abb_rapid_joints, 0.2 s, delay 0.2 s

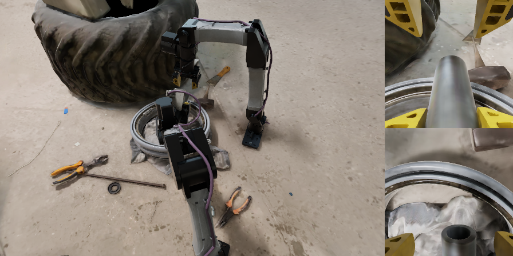R joints 1 100 93 -80 -1 84, 328 -290 171, 5 1 -100, -99 -13 -5, 56. L joints -50 122 76 29 31 8, 312 -198 145, 14 -96 -25, -99 -15 1, 34. Camera 8 420 799, 25 -60 -76, -92 -38 0
T_ROB_R: MoveAbsJ [1.3,100.0,93.0,-80.2,-0.7,83.8], vmax, fine, tool0;
T_ROB_R: g_MoveTo 56.3;
T_ROB_L: MoveAbsJ [-49.9,122.4,76.4,29.3,31.0,8.3], vmax, fine, tool0;
T_ROB_L: g_MoveTo 33.9;

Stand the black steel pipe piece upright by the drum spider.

T_ROB_R: MoveAbsJ [-6.5,98.4,92.3,-82.1,-0.5,78.3], vmax, fine, tool0;
T_ROB_R: g_MoveTo 58.7;
T_ROB_L: MoveAbsJ [-43.7,109.1,69.3,13.4,32.8,13.6], vmax, fine, tool0;
T_ROB_L: g_MoveTo 0.0;
